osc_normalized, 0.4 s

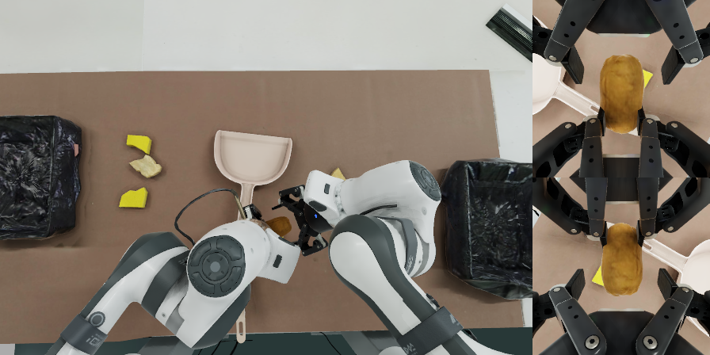R 451 -38 175, -21 58 -79, 94 34 -1, 88. L 439 0 178, 7 -19 -98, -94 -35 0, 35. Camera 465 15 866, 15 -3 -99, -2 -100 3

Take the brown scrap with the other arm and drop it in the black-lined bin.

[0.001, -0.002, 0.003, -0.006, -0.002, -0.007, 0.33, -0.004, 0.003, -0.005, 0.000, 0.000, 0.000, 1.00]
